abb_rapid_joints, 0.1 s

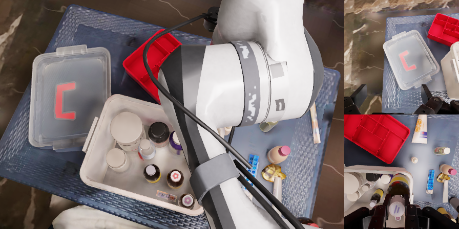R joints 1 8 24 -94 -2 100 19, 547 -109 375, -2 1 -100, 10 -100 -1, 25. L joints 4 -65 6 -161 2 126 9, 351 401 397, 50 -1 -86, -3 -100 -1, 88. Camera 297 -89 999, 29 9 -95, 31 -95 0
T_ROB_R: MoveAbsJ [0.7,7.9,24.2,-94.0,-1.9,100.0,18.8], vmax, fine, tool0;
T_ROB_R: g_MoveTo 25.3;
T_ROB_L: MoveAbsJ [4.0,-64.9,6.4,-161.1,1.8,126.1,8.6], vmax, fine, tool0;
T_ROB_L: g_MoveTo 88.4;

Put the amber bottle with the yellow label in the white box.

T_ROB_R: MoveAbsJ [3.7,-0.2,26.8,-104.6,0.4,104.3,24.6], vmax, fine, tool0;
T_ROB_R: g_MoveTo 0.5;
